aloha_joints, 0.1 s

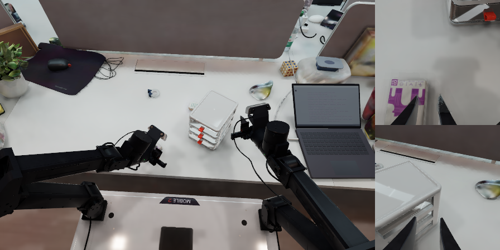R joints 18 45 25 2 1 -2, 303 -209 192, 90 28 -33, 31 -95 2, 27. L joints -48 63 24 -7 -12 -8, 222 109 62, 57 -38 -73, -56 -83 -2, 18. Camera -164 -14 828, 55 1 -83, 5 -100 2
[-0.846, 1.095, 0.419, -0.125, -0.212, -0.132, 0.21, 0.311, 0.784, 0.444, 0.031, 0.010, -0.029, 0.31]

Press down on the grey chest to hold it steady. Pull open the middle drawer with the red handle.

[-1.001, 1.219, 0.439, 0.074, -0.388, -0.261, 0.35, 0.355, 0.970, 0.642, -0.085, 0.016, -0.019, 0.12]
